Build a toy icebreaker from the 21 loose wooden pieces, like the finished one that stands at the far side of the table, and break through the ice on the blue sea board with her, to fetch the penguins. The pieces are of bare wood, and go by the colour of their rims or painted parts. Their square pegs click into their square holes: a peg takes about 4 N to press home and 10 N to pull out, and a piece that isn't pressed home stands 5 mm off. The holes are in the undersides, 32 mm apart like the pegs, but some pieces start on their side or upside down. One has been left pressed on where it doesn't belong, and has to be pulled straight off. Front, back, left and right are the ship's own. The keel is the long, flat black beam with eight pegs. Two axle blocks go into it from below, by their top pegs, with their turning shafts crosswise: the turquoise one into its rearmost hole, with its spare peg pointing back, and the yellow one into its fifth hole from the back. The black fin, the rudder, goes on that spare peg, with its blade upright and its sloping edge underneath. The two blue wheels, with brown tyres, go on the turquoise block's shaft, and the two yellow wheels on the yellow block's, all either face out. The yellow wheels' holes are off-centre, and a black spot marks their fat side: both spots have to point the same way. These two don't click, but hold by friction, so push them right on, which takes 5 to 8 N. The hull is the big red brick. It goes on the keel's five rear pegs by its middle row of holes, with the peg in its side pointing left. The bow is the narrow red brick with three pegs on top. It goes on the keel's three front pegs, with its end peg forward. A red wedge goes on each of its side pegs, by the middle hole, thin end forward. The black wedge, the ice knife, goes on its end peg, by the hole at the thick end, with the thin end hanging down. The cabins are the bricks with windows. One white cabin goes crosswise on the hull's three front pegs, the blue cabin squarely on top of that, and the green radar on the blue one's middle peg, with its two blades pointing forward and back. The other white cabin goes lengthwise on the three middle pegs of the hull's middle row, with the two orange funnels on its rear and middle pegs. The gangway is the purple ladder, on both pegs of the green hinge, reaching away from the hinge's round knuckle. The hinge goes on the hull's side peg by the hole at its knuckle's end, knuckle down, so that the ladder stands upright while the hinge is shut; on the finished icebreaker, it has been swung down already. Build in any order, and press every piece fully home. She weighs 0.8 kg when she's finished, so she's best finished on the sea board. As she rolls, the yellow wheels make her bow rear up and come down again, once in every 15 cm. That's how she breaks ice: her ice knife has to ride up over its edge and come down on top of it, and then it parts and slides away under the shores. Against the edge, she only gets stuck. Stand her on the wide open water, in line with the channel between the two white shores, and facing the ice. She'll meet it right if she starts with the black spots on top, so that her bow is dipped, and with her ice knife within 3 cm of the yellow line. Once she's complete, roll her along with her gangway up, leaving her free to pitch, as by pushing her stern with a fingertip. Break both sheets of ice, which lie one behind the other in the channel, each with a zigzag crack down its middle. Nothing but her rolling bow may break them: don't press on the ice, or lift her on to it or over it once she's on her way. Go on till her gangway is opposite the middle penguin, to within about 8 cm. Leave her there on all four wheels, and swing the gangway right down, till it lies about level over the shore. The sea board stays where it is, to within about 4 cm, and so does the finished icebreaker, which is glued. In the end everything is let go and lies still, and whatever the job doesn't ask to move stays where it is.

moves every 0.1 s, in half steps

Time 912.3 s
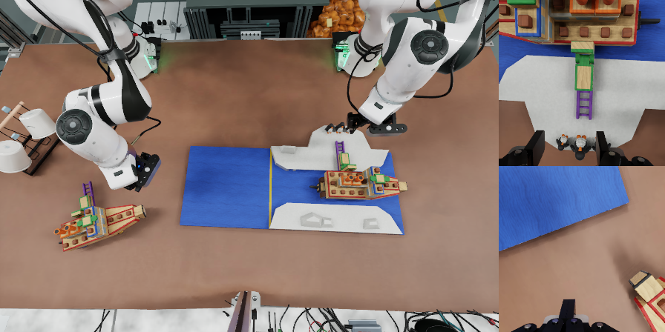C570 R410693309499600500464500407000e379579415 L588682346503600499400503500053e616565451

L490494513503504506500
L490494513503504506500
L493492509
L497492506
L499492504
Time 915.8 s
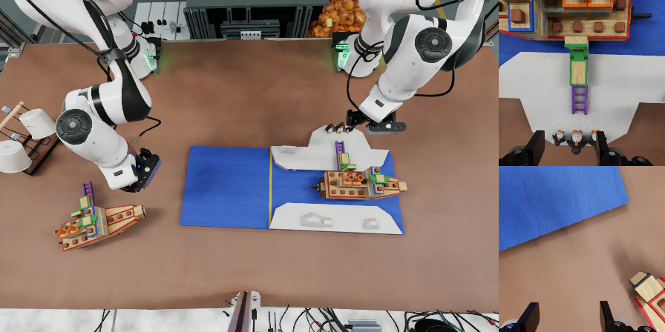C570 R410693309499600500464500407062e379579415 L586681347500600500400500502053e616565452

hold
hold
hold
hold
hold
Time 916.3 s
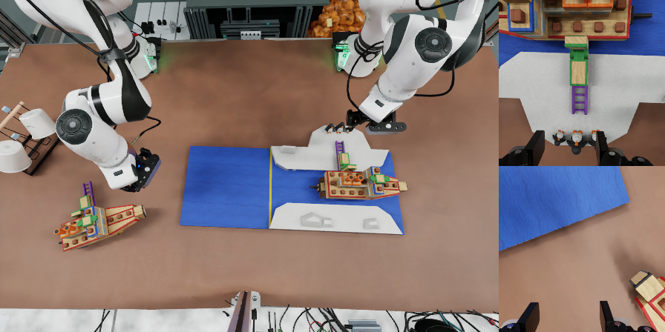C570 R410693309499600501464500407062e379579415 L586681347500600500400500502053e616565452

done
